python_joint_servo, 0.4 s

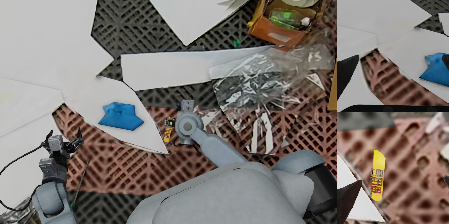R joints -77 85 4 104 74 -36 76, 280 -89 90, 17 -2 -99, -44 -90 -5, 101. L joints 95 -64 -46 -107 -16 24 23, 414 333 229, 77 -22 -60, -28 -96 -1, 101. Camera 142 28 1333, 16 -7 -98, -38 -92 0
right.servo_j([-1.345, 1.484, 0.075, 1.814, 1.286, -0.636, 1.333])
right.gripper.move(0.101)
left.servo_j([1.650, -1.112, -0.809, -1.875, -0.282, 0.414, 0.409])
left.gripper.move(0.101)

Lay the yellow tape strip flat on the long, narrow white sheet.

right.servo_j([-1.233, 1.542, 0.022, 1.672, 1.404, -0.520, 1.443])
